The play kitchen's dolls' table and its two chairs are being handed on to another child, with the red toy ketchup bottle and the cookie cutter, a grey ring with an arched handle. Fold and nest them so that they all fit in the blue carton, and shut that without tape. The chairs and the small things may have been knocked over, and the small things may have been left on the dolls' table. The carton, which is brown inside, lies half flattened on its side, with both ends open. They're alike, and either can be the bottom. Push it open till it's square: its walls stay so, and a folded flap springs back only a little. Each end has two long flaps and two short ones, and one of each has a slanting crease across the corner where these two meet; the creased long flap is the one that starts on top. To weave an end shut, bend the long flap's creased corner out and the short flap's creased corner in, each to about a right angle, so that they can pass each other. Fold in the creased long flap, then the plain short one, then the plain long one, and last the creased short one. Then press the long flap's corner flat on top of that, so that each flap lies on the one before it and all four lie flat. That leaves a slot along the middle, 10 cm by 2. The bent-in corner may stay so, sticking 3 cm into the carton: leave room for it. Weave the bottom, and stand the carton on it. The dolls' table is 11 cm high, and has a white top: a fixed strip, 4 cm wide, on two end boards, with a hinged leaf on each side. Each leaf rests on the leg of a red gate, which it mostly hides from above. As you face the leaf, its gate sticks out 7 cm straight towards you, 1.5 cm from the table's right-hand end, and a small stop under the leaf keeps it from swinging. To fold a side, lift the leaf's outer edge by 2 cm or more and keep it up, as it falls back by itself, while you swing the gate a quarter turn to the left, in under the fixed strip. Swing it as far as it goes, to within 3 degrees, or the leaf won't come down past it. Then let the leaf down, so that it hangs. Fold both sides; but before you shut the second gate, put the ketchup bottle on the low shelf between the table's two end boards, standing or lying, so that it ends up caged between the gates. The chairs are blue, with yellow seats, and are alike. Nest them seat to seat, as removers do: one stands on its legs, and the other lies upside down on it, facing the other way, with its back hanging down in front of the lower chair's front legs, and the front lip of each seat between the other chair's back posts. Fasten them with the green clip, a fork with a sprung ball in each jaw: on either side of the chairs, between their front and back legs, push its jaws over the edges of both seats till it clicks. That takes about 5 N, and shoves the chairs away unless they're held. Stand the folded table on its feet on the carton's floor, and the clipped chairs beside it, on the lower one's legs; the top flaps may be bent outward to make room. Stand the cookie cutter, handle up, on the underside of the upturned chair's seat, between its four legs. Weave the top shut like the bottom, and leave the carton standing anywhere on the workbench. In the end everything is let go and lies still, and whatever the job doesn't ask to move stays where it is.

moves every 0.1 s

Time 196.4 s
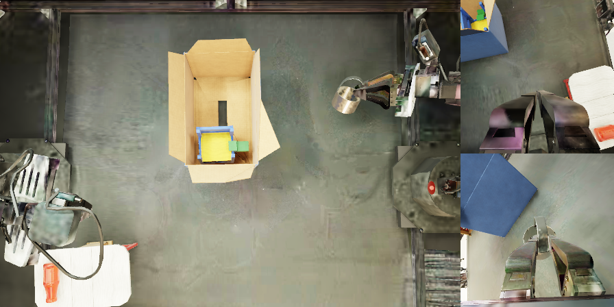C584 R564687304412546515543559568010 L442649243546588492518500598000

R486504496515485502491
R487505496515485501491
R488505497515486501491
R488505497515485502491
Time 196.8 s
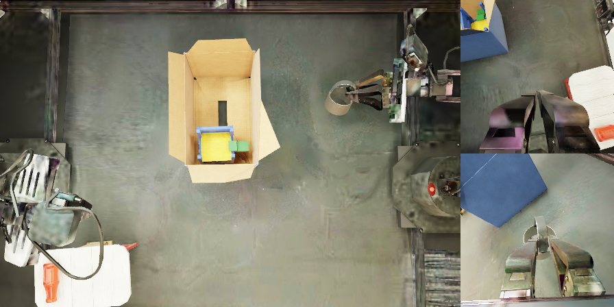C584 R560689303410543508528543586010 L442649243546588492518500598000

R489507496515485502491
R489508496515485502491
R489508495516485501491
R490508496516485501491
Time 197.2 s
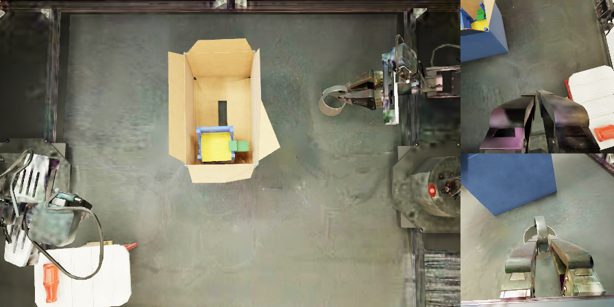C584 R557692302409541500510523597010 L442649243546588492518500598000

R491509495514486501491
R492508495511488501491
R493507495509489501491
R493507495509490501491
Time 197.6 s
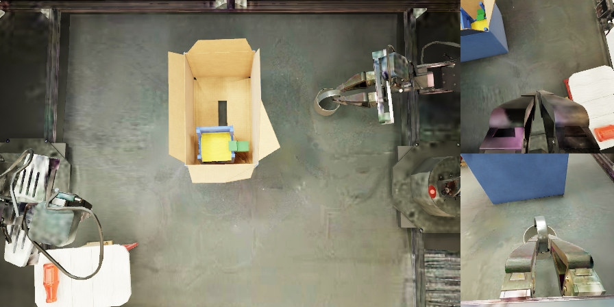C584 R555695302409541493496507600010 L442649243546588492518500598000

R493506495509490501491
R493506495509490501491
R495505495506493501491
R497502496502496501491
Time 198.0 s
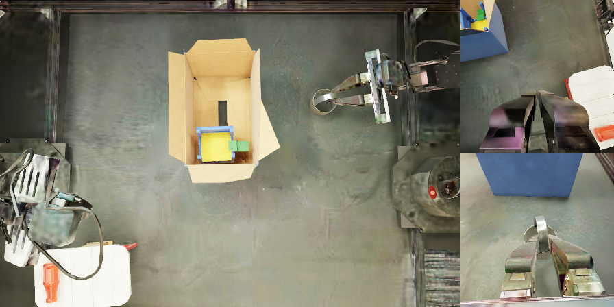C584 R553697302410542489487496599010 L442649243546588492518500598000

R499500496
R499500496
R499500496
R499500497
